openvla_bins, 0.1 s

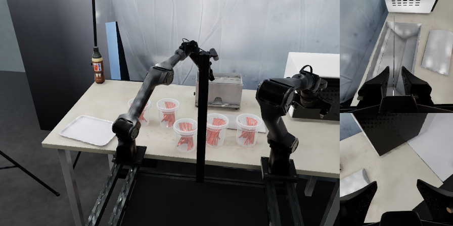R 574 -12 1265, 38 47 80, 76 34 -56, 100. L 217 -192 1603, 54 57 62, 12 68 -72, 30. Camera 836, 0 -86 -52

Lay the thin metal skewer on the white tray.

128 128 128 128 128 128 255 128 129 129 128 128 128 78
